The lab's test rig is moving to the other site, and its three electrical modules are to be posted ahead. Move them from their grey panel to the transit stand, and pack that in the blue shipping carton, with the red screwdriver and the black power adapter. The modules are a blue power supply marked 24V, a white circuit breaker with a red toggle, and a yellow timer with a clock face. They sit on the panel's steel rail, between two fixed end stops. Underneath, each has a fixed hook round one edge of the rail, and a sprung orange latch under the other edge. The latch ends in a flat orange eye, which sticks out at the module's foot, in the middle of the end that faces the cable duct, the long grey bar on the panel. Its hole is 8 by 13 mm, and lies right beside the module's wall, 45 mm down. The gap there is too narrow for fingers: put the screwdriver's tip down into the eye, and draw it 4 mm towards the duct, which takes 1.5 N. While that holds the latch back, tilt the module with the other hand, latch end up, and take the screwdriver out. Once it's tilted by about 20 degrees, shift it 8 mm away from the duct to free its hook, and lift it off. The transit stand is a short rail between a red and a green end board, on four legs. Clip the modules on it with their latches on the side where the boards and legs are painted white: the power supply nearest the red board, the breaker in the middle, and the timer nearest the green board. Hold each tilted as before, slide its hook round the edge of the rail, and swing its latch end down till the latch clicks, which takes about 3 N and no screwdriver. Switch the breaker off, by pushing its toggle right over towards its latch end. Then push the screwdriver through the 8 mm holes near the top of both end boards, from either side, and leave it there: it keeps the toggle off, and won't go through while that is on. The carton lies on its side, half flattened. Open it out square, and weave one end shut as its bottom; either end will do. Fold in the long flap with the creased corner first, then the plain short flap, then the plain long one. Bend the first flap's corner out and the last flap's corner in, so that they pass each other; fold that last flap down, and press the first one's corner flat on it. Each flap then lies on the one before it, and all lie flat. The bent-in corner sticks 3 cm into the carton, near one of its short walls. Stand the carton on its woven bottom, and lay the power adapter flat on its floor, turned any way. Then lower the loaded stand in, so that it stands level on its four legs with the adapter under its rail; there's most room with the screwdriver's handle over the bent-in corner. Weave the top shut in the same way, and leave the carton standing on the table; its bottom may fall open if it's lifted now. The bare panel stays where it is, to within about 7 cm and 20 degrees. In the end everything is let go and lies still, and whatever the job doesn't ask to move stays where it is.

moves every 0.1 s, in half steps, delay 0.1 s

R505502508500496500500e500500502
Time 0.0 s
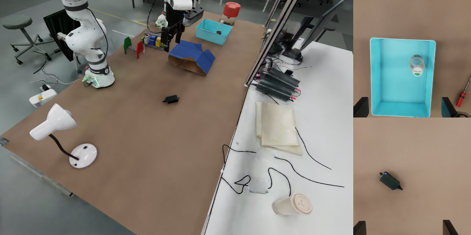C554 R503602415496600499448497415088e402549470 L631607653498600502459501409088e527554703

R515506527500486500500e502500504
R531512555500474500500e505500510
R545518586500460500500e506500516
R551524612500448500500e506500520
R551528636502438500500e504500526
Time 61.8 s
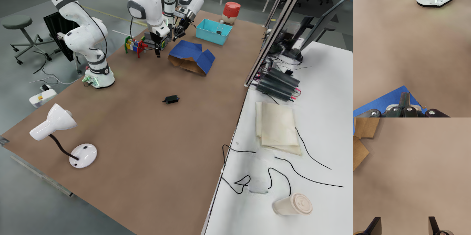C554 R483657490508598519500519402058e368550500 L509667551449567446435511575000e539566686

R505506508506504497482 L612502469515436511500
R511512513514506497482 L609506465515438513500
R525528530530510495485 L607514464518440516500
R538538541542514494500 L605518464520438520500
R547544548549516491500 L601526464520440522500
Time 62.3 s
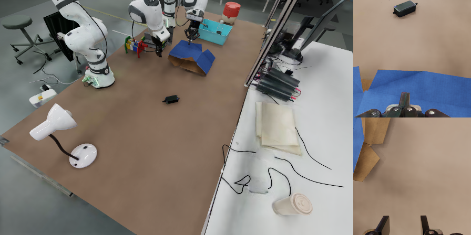C554 R487662496512592536493538408040e375548495 L542669543479572434402489519000e533566680

R547544550549518489500 L599528462520442524500
R547542552551520489500 L595538461521446530500
R547544552549520489500 L595544461521448534500
R549544550549518489500 L593550461522450536500
R549544550551518489500 L588552459522450536500
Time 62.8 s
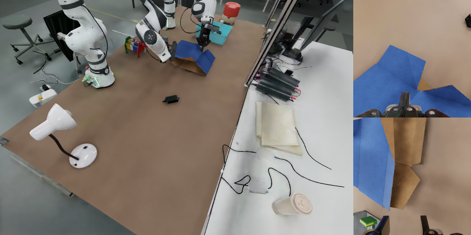C554 R499674509528565570483575437040e397549480 L567679534490580441415462464000e531575666

R547542548545518490500 L586554457522450538500
R545542546539516490500 L586554459522450538500
R539536552525510494500 L577546464519458532500
R535534555516504494500 L567538467517464529500
R524526544 L542526476512476519500
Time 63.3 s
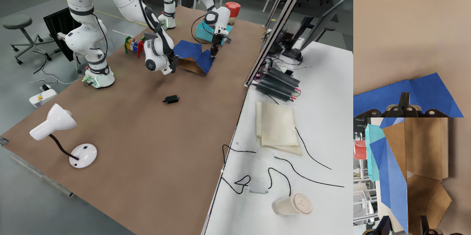C554 R509684523540538583483592466040e419556469 L587691525485585450455449426000e536594654

R519520532 L529518485507486509500
R509510511 L509506493502492504500
R502504504
hold
L500504502
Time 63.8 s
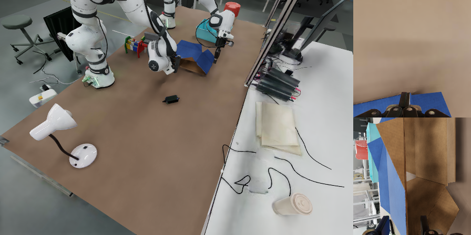C554 R512687527540538583483593466040e424560468 L591693523485586451462449422000e538604651

L500504502
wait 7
R507506513508500495500 L500516500
R514514525513498491500 L498532500
R522522536513498493500 L498550498
R526522540510500495500 L496556496
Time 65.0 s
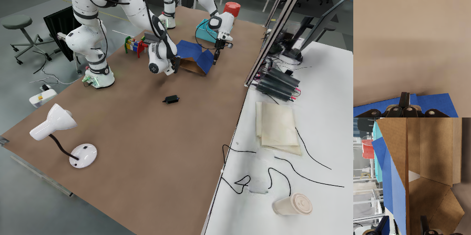C554 R513689531541531586487595472040e429564467 L590700524485587452462450422000e538606650

R525512546506500495500 L496552496
R523514546506500497500 L496546498
R524518538506500497500 L494532501
R524516536508500497500 L492524501
R517510531508500497500 L488522503
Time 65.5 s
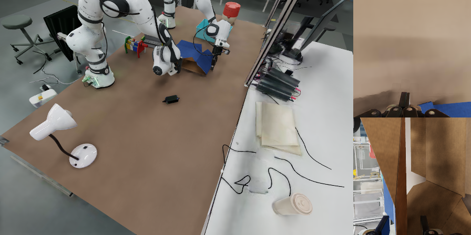C554 R519693542542525587490597477040e437571466 L589711524485587452462450422000e539612649

R514506525508500495500 L488524503
R509500511511500493460 L494514503
R504500504515500492460
R502500498519500492463
R502498498519500492474
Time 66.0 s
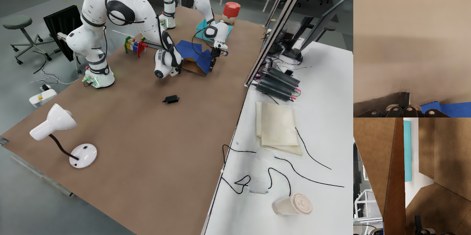C554 R520694545543515589494599487022e442578464 L587714525485586452462450422000e539613649

R502498500519500490484
R500500500517500490494
R500498498512498495500
hold
R502490500 L494500503502500502500
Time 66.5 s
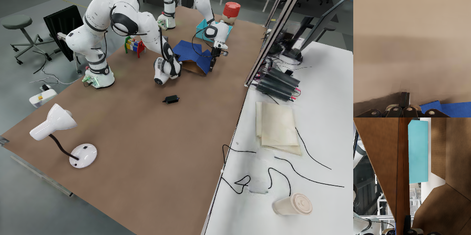C554 R520694545544500590500600500004e446585458 L587714525485586452462450422000e539612649

R500484502 L488500505502502504500
R496478502 L481500508505504508500
R498472502 L475502512505506512500
R500468500 L465502515507508513500
R500468500 L462500518508510515500
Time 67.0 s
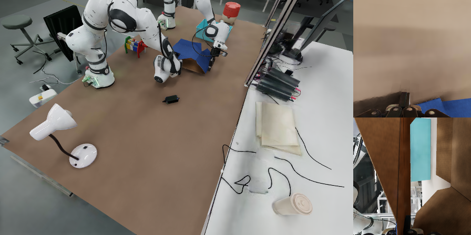C554 R519688546543500590501600500003e444581459 L582714527477587456463450422000e539612649

R498470498 L458498518508512515500
R498472500 L458498520508510515500
R498474500 L458500520508510515500
R498474502 L452502523510510517500
R498478500 L452502525510512517500
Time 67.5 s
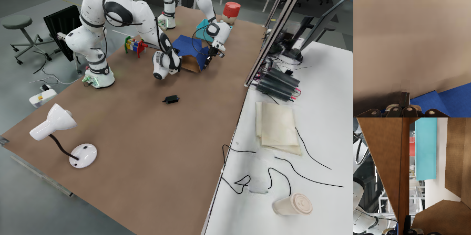C554 R518682546543500590501600500003e440576461 L571713532460585464463450422000e541611650

R496482500 L454502523510512517500
R498486500 L456502520508510515500
R498488500 L458504520508510515500
R500492500 L462502520507508513500
R500494498 L467502515507508511500
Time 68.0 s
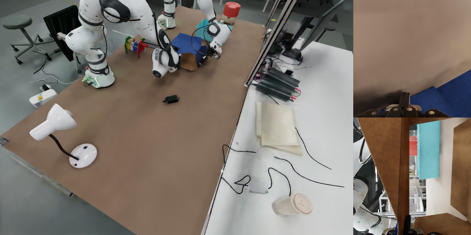C554 R517679547543500590501600499003e438573462 L560713538445580474463449422000e542612651

R506496495 L481502510505504506500
R509496493 L488502505504502504500
R508498495 L496502502
R506498497
R504498498
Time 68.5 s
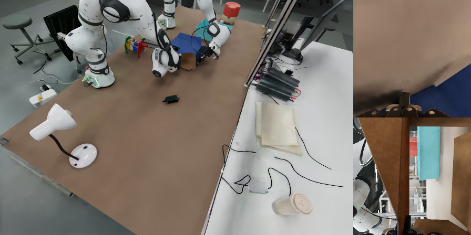C554 R517679547543500590500600500003e438573462 L557713539442578477463450422000e542613651

R504498498
R504498498
hold
hold
hold
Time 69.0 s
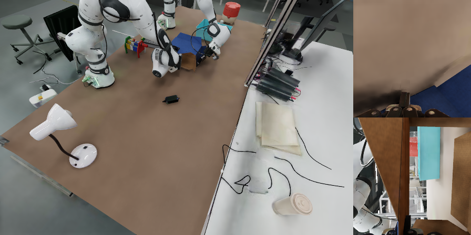C554 R518678546543500590500600500003e438573461 L557713539442578477463450422000e542614651

hold
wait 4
L510488495
L517478492
R498500502 L531452487498504496500
R498498502 L535438487497508492500
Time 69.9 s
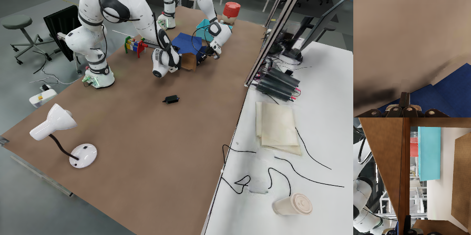C554 R518678546543500590501600500003e438573461 L559710538442579478462450422000e541613651

R493496495 L525406490492522477500
R489496487 L514390495488534463500
R482496478 L505382510486536459500
R477496472 L510392525486536463500
R477498472 L521420554483532468500
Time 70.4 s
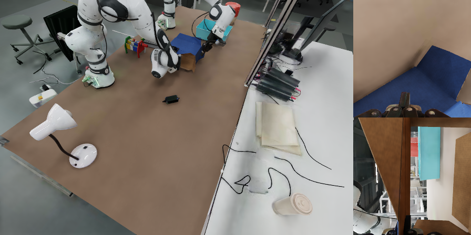C554 R516678543543500590500600500003e436571460 L564680538462591482428459444000e535595655

R477498472 L523428568481532470500
R479498474 L523438596481530474500
R479498474 L529446608482528478500
R477498474 L520460607478532480500
R477498474 L506464602476534480500
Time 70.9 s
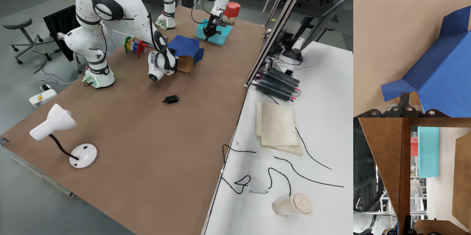C554 R511678536543500590500600500003e434570458 L570665557477594477409471472000e528568672

R484500483 L482478586472538481500
R491502493 L467486578468542481500
R496502500 L448502567464548481500
L440506564464550481500
L443508552468544485500
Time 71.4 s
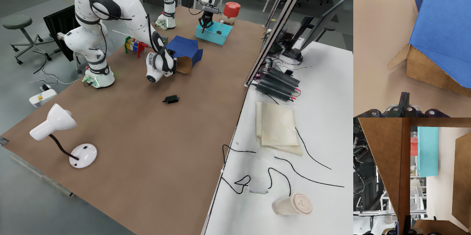C554 R509678533543500590500600500003e432569457 L563660578480589460403486518000e515552692

L454506543473536489500
L474504527481524492500
L484502520487514495500
L495500509494506497500
L500498504
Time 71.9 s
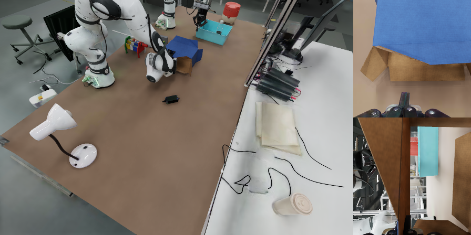C554 R509678533543500590500600500003e432569457 L553662585475583450410499544000e506549700

L504500504
L504498504
L504500504
L504500504
L504500504
L502500504
L502500504
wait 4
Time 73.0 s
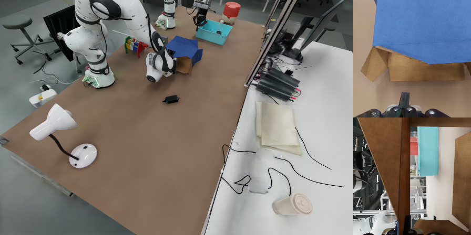C554 R509678533543500590500600500003e432569457 L553662586475583450410500544000e506549700

hold
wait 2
L503506488
L504512476
L505524449500496500500
L508530435
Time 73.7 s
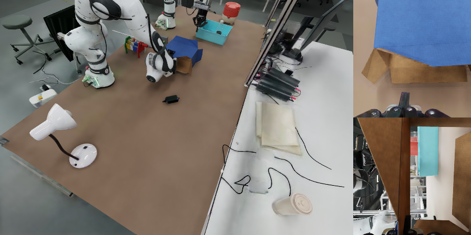C554 R509678533543500590500600500003e432569457 L554663583476583449410500543000e508550698

L507534429
L510532433500498500500
L505522443
L493514450
L482500464
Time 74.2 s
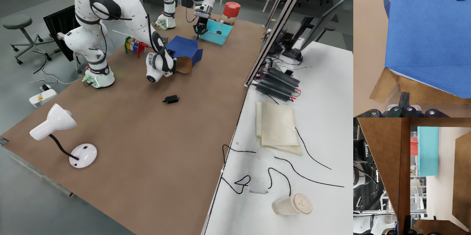C554 R509678533543500590500600500003e432569457 L554670567477583448409500541000e518555687

L479494470
L475494474
L475498474
L478506478
L482510482
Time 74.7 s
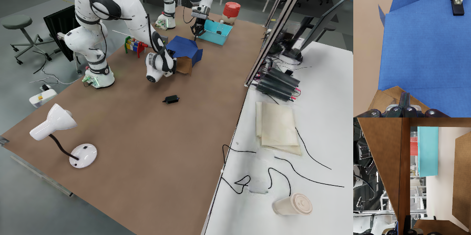C554 R509678533543500590500600500003e432569457 L548669560477583448409500541000e517556685

L490504503
L496496522
L494482559
L488474582
L455474575
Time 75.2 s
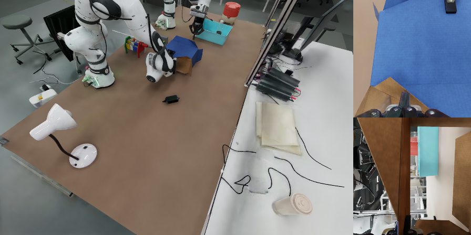C554 R509678533543500590500600500003e432569457 L546667566477583449409501541000e514554688

L425482553
L410498523
L421510512
L445534491
L464550481
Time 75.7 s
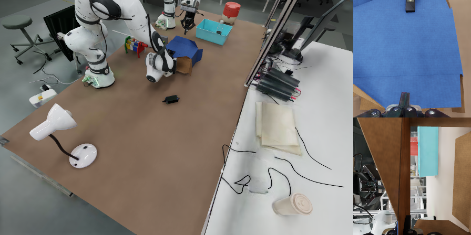C554 R509678533543500590500600500003e432569457 L526667576477583449409500541000e502549697

L491560493
L505556508
L507550507
L500554496
L492556477
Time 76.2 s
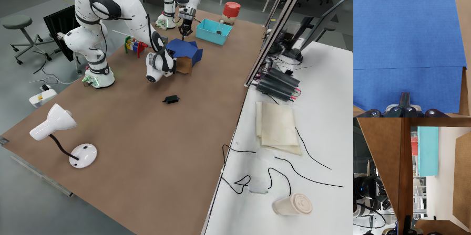C554 R509678533543500590500600500003e432569457 L526680576477583449409500541000e507552690

L489550467
L489534465
L489524467
L491510493
L494506517
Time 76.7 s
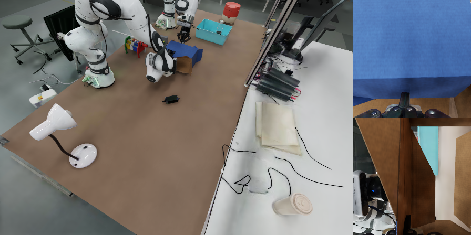C554 R509678533543500590500600500003e432569457 L523690570477583449409500541000e513556681

L493502557
L492502583
L477504593
L466506586
L438514562
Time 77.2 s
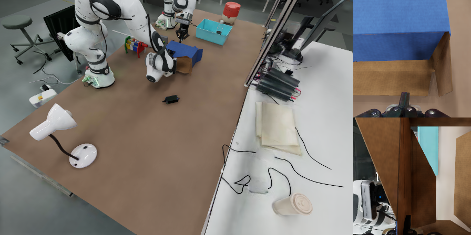C554 R509678533543500590500600500003e432569457 L520691587477583449409500541000e508552688

L416518548
L407518531
L414516526
L436510486
L455506448
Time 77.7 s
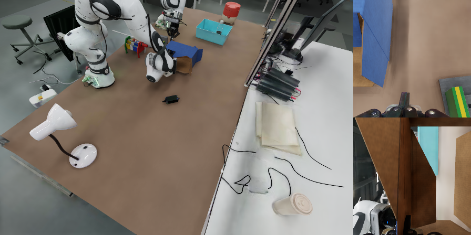C554 R509678533543500590500600500003e432569457 L499695598477583449409500542000e501551690

L496504438
L526506457
L548502477
L550502479
L550504475
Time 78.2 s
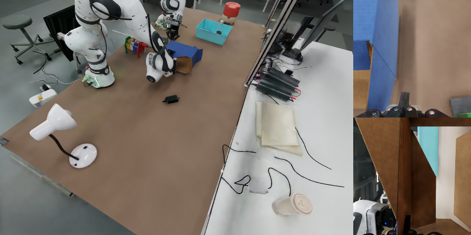C554 R509678533543500590500600500003e432569457 L502696588478583448409501541000e507554684

L547502467
L536502458
L530502453
L518502454
L512502461
